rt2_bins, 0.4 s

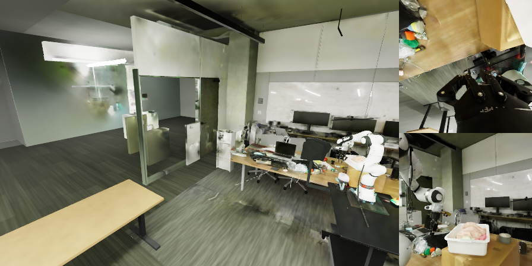R 359 226 336, -21 6 -98, -43 -90 4, 34. Camera -2624 679 1383, 83 50 -26, 52 -86 0

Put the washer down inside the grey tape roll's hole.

0 67 121 72 130 133 148 155
